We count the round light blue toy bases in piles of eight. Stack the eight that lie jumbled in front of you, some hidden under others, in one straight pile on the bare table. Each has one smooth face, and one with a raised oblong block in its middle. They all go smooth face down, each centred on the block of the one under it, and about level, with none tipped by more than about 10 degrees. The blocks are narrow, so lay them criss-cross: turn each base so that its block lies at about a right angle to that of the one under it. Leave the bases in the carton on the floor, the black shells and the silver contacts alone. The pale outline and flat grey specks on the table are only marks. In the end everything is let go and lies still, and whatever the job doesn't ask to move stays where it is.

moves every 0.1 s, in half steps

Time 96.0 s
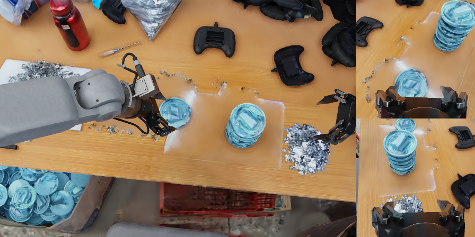C572 R586758330455588514525497597087e624668232 L498771338545587518537500407087e392661291

L475512496500490502500
L481512495498490502500
L482510499500488500500e509476492
L481510495500490500500e515468491
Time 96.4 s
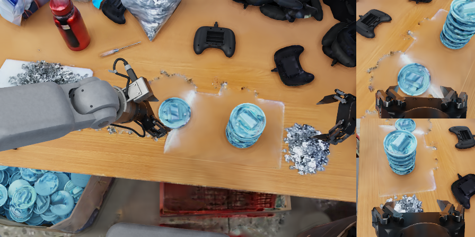C572 R586758330455588514525497597087e624668232 L495773338544587521544500410087e392657289

L479510498498492502500
L483510497498492502500
L484510499500492500500
L485508497500492500500e511480494
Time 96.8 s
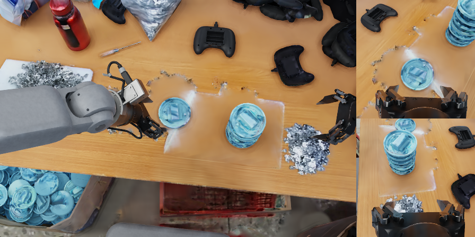C572 R586758330455588514525497597087e624668232 L491774338542588524550500414087e393655288

L487508498498492500500e520472496
L491504498
L496504499
hold
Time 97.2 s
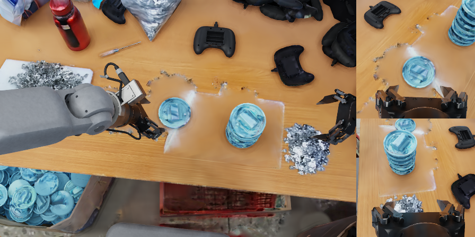C572 R586758330455588514525497597087e624668232 L490775338541588525552499415087e395652288

hold
L509520504
L518540511
L523546512
L523542512
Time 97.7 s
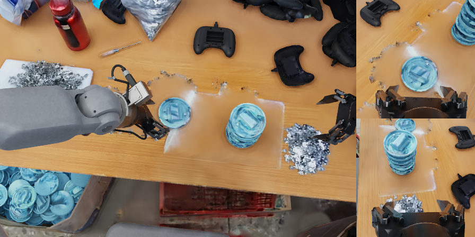C572 R586758330455588514525497597087e624668232 L493782340541588525552500415087e399655293

L520530511
L518524509
L516516509
L514514508
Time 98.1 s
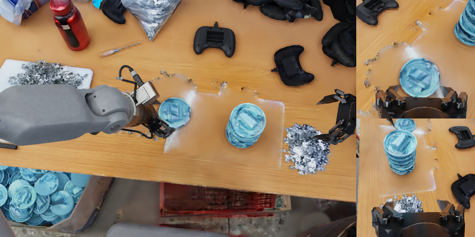C572 R586758330455588514525497597087e624668232 L496786341541588524552499415087e403658297

L509508504
L504502501
L502500502500500500494
L502500502500500500494
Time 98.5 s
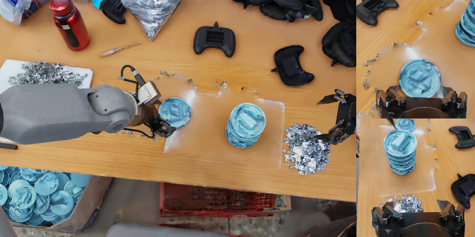C572 R586758330455588514525497597087e624668232 L497787342541588525553499415085e404659298

L502500500500500500488
L502500500500502500488
L502500500500502500488
L500500500500500500494
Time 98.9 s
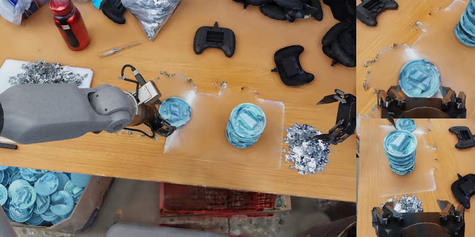C572 R586758330455588514525497597087e624668232 L497787342541588524552500415083e404659298

L500500500500500500494
L500474500500504500494
L500450500500510500504
L505428505502514498500
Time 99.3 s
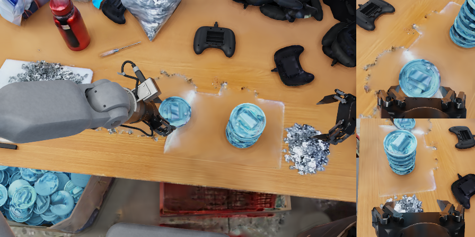C572 R586758330455588514525497597087e624668232 L497781341542588521548499412083e404655295

L507424505502518498500e502448469
Re496488503 L506434509504516499500e509450472
Re494488503 L506436509504516501500
L513434502502520500500
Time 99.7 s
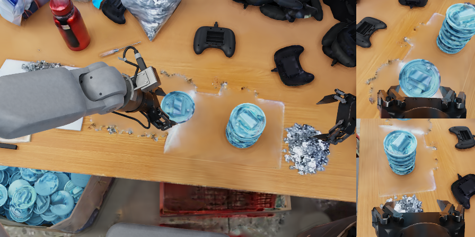C572 R586757330455588514525497597087e624667233 L499768340545588516535498406083e405647290

L518428507502522500500
L527432505502524500500e531458482
L538432505504528497500e541460488
L525452505504522499500
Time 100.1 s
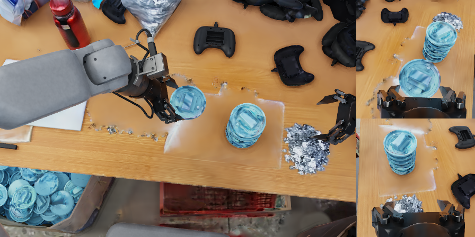C572 R586758330455588514525497597087e624667233 L505755339548587507517499401083e410640288

L534462506502524500500
L550462497502534500500
L561470501504538497500
L559484499502536498500
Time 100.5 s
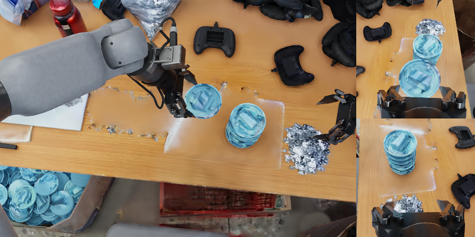C572 R586758330455588514525497597087e624667233 L515749338549587495492499400083e418639290

L533496502500520500500
L531498502502518500500
L535498500502524500500
L538500497500524500500e525528526
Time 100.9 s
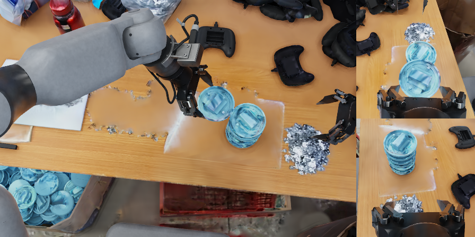C572 R586758330455588514525497597087e623667233 L522749337547587488475500403083e425642295

Re496490503 L521498504500512500500e504526520
Re496488503 L521498502500508498500
L520496498502512498500
L518498499502512498500
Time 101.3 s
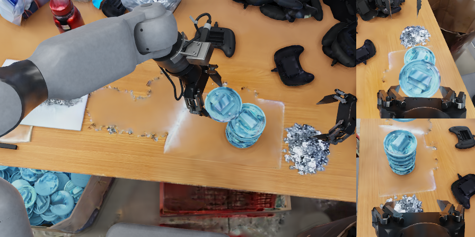C572 R586758330455588514525497597087e623666233 L526748337547587484467500405083e427646298

L514500499500510500500e505520515
L514500501500508500500e503524516
L518498499500508498500
L514498499500510500500
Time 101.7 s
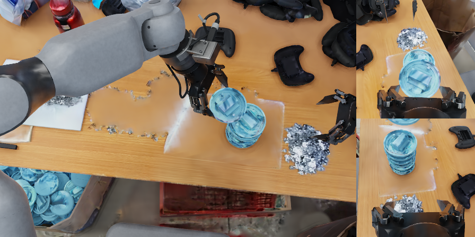C572 R586758330455588514525497597087e623666233 L529748336546587481461500408083e429649300

L510498500500508500500
L505498503e493514507
Le489512506
hold
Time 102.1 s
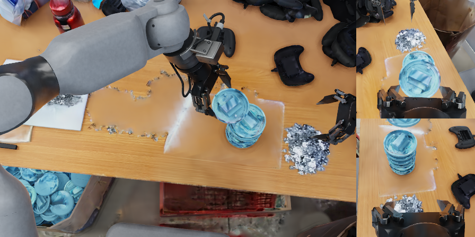C572 R586758330455588514525497597087e623665233 L530748336545587479459500409083e430651301

hold
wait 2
L521506492
L543514482498500502500
L554518472
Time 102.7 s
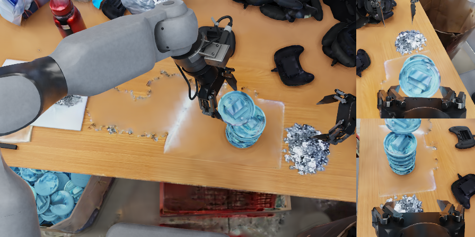C572 R586758330455588514525497597087e623665233 L535750334545587479459499409083e433652302

L550518474498500502500e526528518
L534516484e511532518
L526516487
L513516494
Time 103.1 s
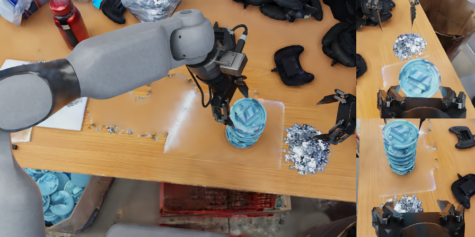C572 R586758330455588514525497597087e623665233 L541753332544587479460498409083e436656305

L506518497
L502512498e496522509
L502506498e494518509
L503498495498502500514
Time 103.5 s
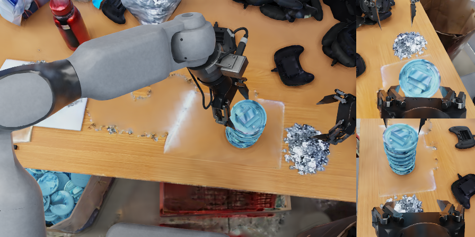C572 R586758330455588514525497597087e623665233 L541755332544587479459498409083e435659306

L502500498500502500506
hold
hold
hold
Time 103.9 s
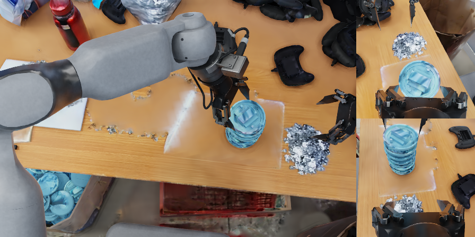C572 R586758330455588514525497597087e623665233 L541755331544587479459498409087e435659306

hold
hold
L491492504
L479484510
L471466518
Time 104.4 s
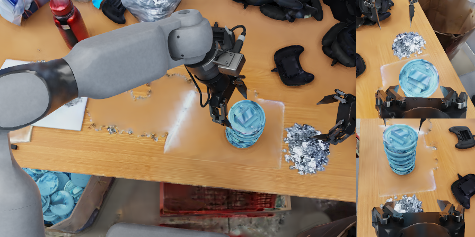C572 R586758330455588514525497597087e623665233 L540754332544587478458498409087e434658306

L467454518e466494494
L466442523e464492492
L469436520
L468424522
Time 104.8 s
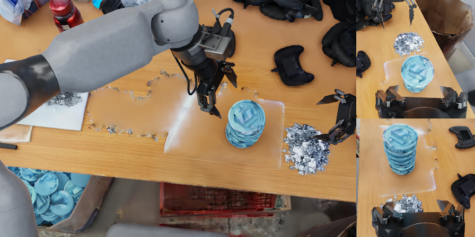C572 R586758330455588514525497597087e623665233 L531742335543587478458497409087e428655303

L468412522
L483442517
L498480509
hold
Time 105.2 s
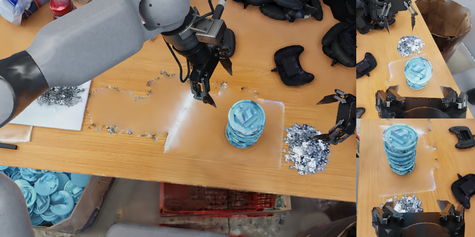C572 R586758330455588514525497597087e623665233 L528732338544587479459498409087e425652301

hold
hold
hold
hold
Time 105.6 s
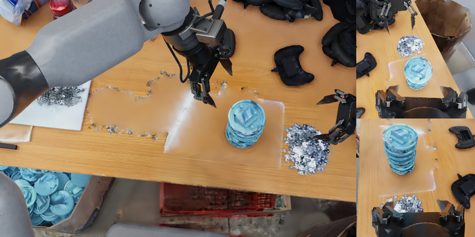C572 R586758330455588514525497597087e623665233 L528732338544587479459498409087e425652301

hold
hold
hold
hold
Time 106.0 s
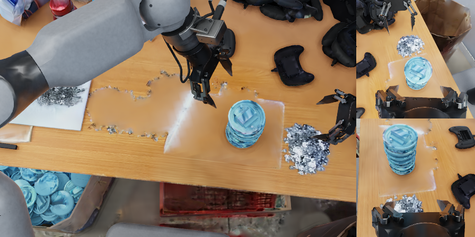C572 R586758330455588514525497597087e623665233 L528732338544587479459498409087e425652301

hold
hold
hold
hold
